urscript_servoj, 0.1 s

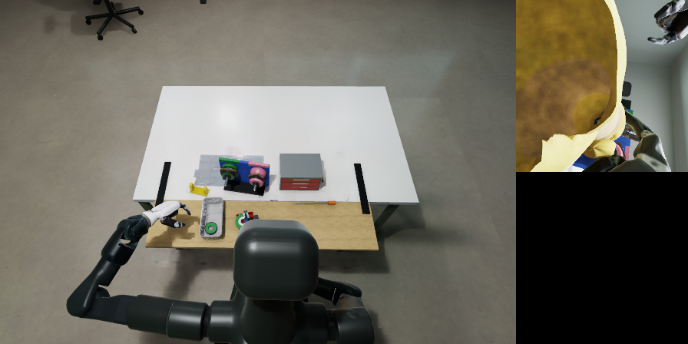R joints -25 -16 67 1 -64 21 -48, 333 95 109, 63 74 -22, 7 23 97, 40, tips 8 88 175, 8 147 189, -5 90 119, -23 94 124, -42 95 121. L joints -18 76 -9 -18 -11 12 -35, 368 326 175, -14 -48 -87, 97 -24 -2, 39, tips -14 106 165, -14 169 173, 1 110 113, 22 112 112, 38 116 113. Camera -89 12 1257, 53 4 -85, 4 -100 -1
servoj([-0.4336, -0.2807, 1.1629, 0.0151, -1.1256, 0.3607, -0.8299]) # right
rq_move(142) # right
set_thumb([0.008, 0.088, 0.175]) # right
set_index([0.008, 0.147, 0.189]) # right
set_middle([-0.005, 0.090, 0.119]) # right
set_ring([-0.023, 0.094, 0.124]) # right
set_little([-0.042, 0.095, 0.121]) # right
servoj([-0.3135, 1.3294, -0.1567, -0.3072, -0.1972, 0.2045, -0.6122]) # left
rq_move(147) # left
set_thumb([-0.014, 0.106, 0.165]) # left
set_index([-0.014, 0.169, 0.173]) # left
set_middle([0.001, 0.110, 0.113]) # left
set_ring([0.022, 0.112, 0.112]) # left
set_little([0.038, 0.116, 0.113]) # left

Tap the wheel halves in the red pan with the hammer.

servoj([-0.4251, -0.2704, 1.1648, 0.0736, -1.1199, 0.3388, -0.8841]) # right
rq_move(255) # right
set_thumb([0.008, 0.087, 0.175]) # right
rq_move(139) # left
